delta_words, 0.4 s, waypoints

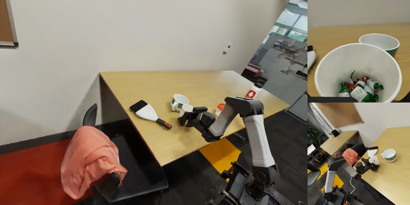R 385 609 791, -41 22 89, 91 -1 42, 68. Camera 645, 17 55 82, 96 -29 0

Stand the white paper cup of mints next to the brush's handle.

R left 1 down 23 near 5 tipnear 1 tipright 1 close 2
